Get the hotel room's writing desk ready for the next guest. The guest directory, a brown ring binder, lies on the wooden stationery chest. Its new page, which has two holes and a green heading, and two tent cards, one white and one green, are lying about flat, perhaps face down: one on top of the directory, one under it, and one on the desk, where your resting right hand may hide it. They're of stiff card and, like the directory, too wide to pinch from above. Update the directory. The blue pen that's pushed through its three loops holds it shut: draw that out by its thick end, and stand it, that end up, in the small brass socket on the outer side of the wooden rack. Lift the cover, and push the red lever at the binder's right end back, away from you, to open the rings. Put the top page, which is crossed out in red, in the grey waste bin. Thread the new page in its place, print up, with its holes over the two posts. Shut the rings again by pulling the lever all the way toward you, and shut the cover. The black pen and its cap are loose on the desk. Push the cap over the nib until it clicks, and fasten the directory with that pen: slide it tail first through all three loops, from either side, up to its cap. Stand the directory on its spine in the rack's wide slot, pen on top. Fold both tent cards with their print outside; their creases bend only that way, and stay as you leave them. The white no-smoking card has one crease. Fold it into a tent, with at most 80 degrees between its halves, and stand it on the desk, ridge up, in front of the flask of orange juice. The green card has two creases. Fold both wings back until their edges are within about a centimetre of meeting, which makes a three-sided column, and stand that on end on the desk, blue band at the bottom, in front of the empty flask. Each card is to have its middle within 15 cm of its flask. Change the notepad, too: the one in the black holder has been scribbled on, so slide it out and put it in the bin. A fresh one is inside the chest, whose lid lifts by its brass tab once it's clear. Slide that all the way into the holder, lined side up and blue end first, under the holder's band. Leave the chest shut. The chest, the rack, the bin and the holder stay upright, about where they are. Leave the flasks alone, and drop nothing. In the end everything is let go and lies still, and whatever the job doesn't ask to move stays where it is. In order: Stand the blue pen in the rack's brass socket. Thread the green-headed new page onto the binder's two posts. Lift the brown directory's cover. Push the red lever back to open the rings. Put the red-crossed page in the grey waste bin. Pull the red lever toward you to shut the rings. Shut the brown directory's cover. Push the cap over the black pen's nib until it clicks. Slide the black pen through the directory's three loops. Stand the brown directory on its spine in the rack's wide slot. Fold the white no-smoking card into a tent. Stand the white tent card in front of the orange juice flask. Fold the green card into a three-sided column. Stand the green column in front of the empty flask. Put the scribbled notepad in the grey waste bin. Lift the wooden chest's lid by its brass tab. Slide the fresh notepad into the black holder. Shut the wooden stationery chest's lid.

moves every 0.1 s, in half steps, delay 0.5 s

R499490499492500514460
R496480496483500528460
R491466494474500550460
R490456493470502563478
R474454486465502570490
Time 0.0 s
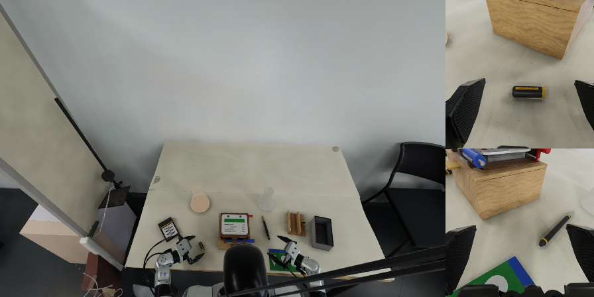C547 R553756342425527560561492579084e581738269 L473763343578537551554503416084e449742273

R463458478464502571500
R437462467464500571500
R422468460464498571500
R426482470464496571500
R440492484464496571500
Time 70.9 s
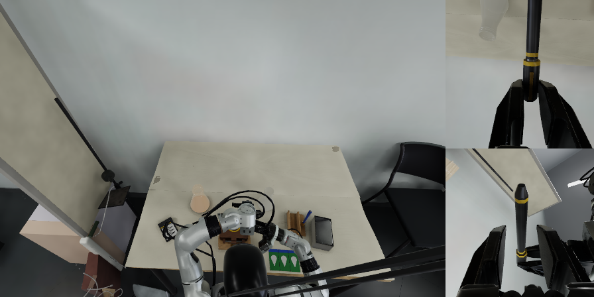C547 R525717348406477527493439421028e584735294 L522701361510572569400508506013e472672315

R518550496430516535500 L442512479453530434490
R513550490425512533500 L439510480454526433490
R508548486424506529500 L432522481457514427490
R504546484421502529500 L425532482460504427490
R497542483420498528500 L421558484465484430490
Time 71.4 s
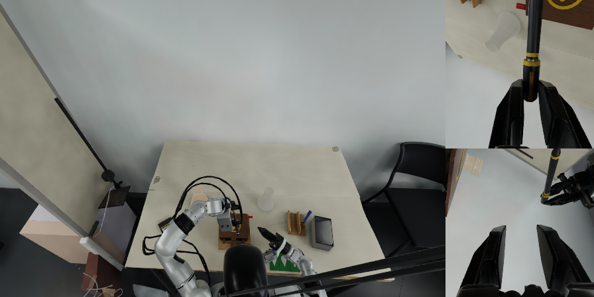C547 R536728348420470553500413451028e583738280 L507706362541579545410543506013e456681314

R493538482418496526500 L422570488471470432490e457594469
R486532480420492525500 L418588490472458440490e457598455
R480530480420490525500 L426580495477454441490
R471526481418486524500 L422576499482446446490
R467524479417482525500 L424580498482444449490
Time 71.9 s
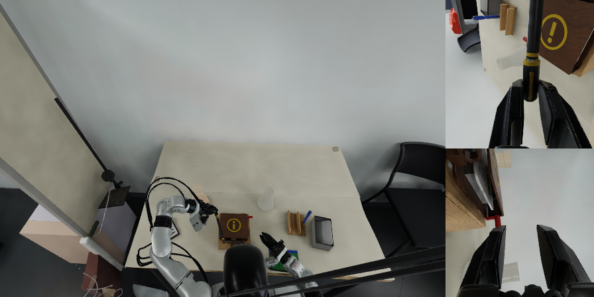C547 R539739346431490571518402504028e583737272 L490716359578560516441580488013e448696314

R467518479425482522500 L441554495497444469490
R470518479435486521500 L459524493507446487490
R474516481445488516500 L476504490517450511490
R479516482449488515500 L497492494523454517490
R483514483456488510500 L507484490529452525490e486454397
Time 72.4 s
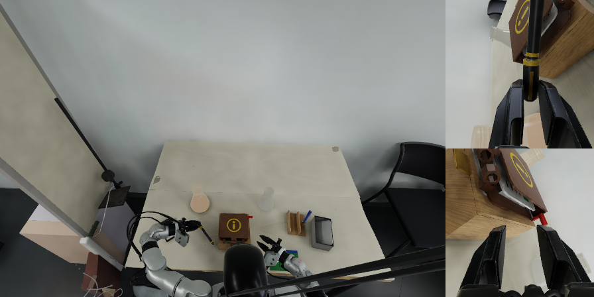C547 R536745344426519564531425558028e587732273 L472741355588532535489586451013e441716304

R486512486462490510500 L514478489531450528490e496458404
R493512490476496505500 L515468487534444536490
R499510493487498502500 L515462487536440541490
R501506493 L513466484530450535490
R500504494 L508472486523460528490
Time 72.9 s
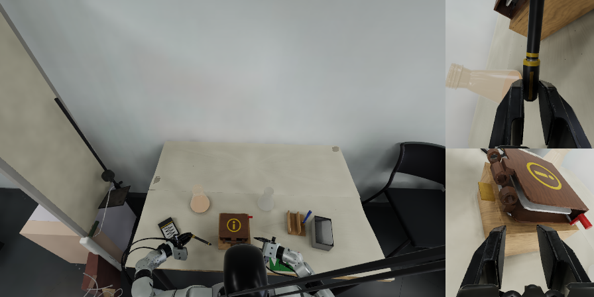C547 R530748341417532545531460586028e589731280 L463753349567531567511585449013e436720282

R501504496 L510488487510480515490
R501504496 L510500487501492504490
R501502496 L511500491
L513500490
L513500493
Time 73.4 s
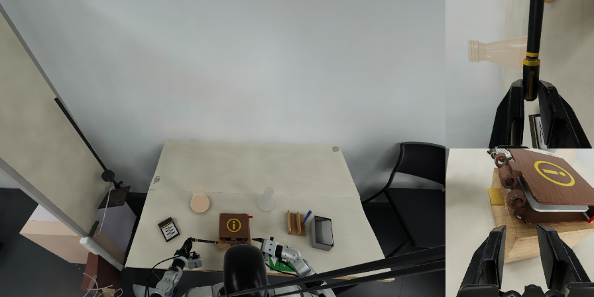C547 R529749340414534539530472591028e590731282 L464752345525529592504595469013e438716264

L513500493
L510500493
L506500494
hold
hold
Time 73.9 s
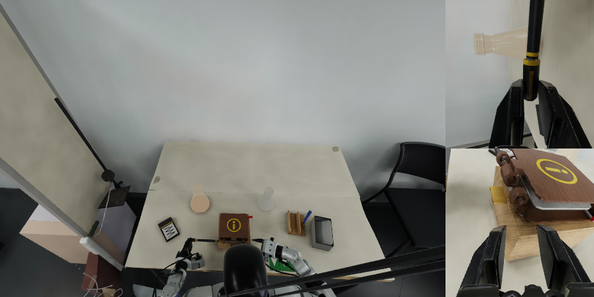C547 R529749340414535538529473592028e590730282 L463751344517527595501596473013e439718262

hold
hold
L501494499501498501490
L503488497500496503490
L503484497500494503490
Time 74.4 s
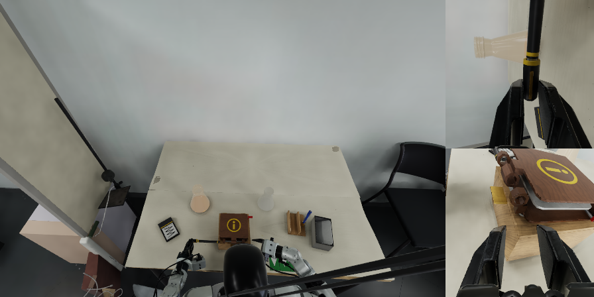C547 R529749340414535538529473592028e590730282 L465751344519527594502596472013e439718262

L503484497500494503490
L500488500
L499494499
hold
hold
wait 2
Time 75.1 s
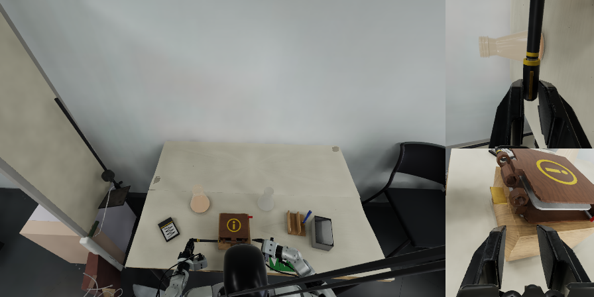C547 R529749340414535538529473592028e590730282 L466748343516527595502596473013e439718261

L499500501513498501490
L499500501528498500490
L499504499537500500490
L501506496538502501490
L503506497538502501490
L503506497540502500490
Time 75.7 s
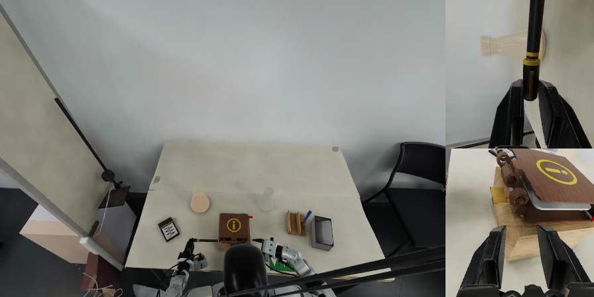C547 R529749340414535538529473592028e590730282 L466747343515526595501596474013e440719260

L504508496524502501490
L506510494510502501490
L506504497
L504504499
hold
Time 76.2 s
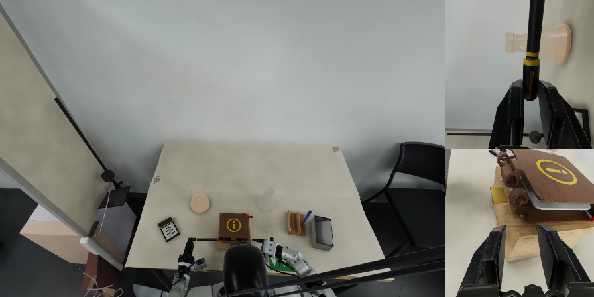C547 R529749340414535538529473592028e590730282 L465746344513497599502600503013e443726259

hold
hold
hold
hold
hold
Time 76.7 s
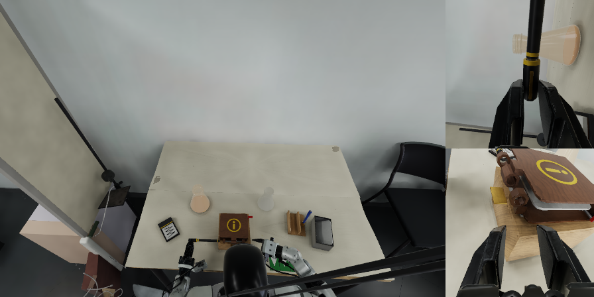C547 R529749340414535538529473592028e590730282 L465747343514490599501599510013e444729260

R490502504499500501472 L501498501
R480504506496500501472 L504496501
R473508507496500501486 L513498501
R475510506494500500500 L520498500
R475510506494500500500 L523500500
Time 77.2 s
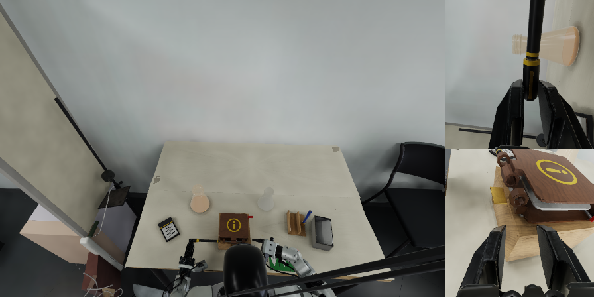C547 R529749340414535538529473592028e590731282 L465747343514490598501599510013e444730260

R475510506 L523500500
R483510503 L531500500
R492508503 L541498498
R497504500 L547498498
L549500498
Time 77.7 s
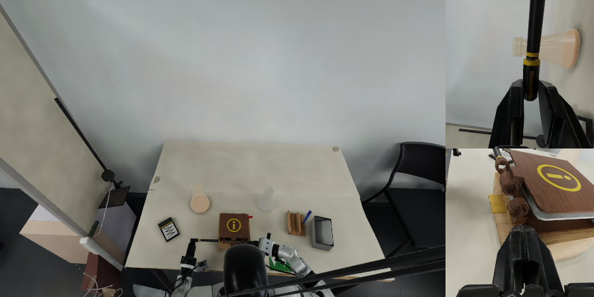C547 R525749341413534537530475592000e588732285 L467747343514490598501599510013e445731260

L549500498
L549500495
L549500495
L551498497
L551498497
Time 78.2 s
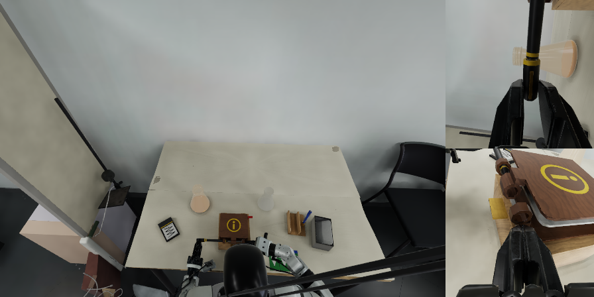C547 R522750342413535536529477593000e587734287 L475747343514490598501599510013e449735260

L551498497
L541500495
L532498495
L527498495
L525498497
